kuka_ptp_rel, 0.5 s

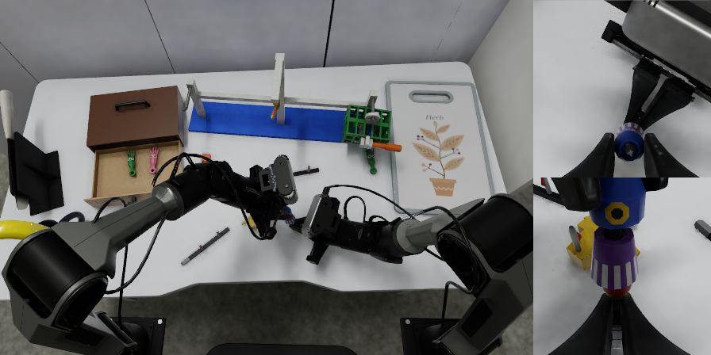R joints 31 108 -25 -38 -44 3, 237 -35 36, 31 77 -56, 93 -38 0, 5. L joints -37 100 -60 -41 37 73, 248 -5 114, 0 -57 -82, -98 -16 11, 20. Camera 3 -5 844, 40 4 -92, 0 -100 -4

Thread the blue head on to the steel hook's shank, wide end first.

R: PTP_REL {A1 -0.15, A2 -0.03, A3 0.12, A4 -0.13, A5 -0.10, A6 -0.05}
R: GRIP(0.0)
L: PTP_REL {A1 -0.05, A2 -0.01, A3 0.07, A4 -0.04, A5 -0.07, A6 0.02}
L: GRIP(0.0)
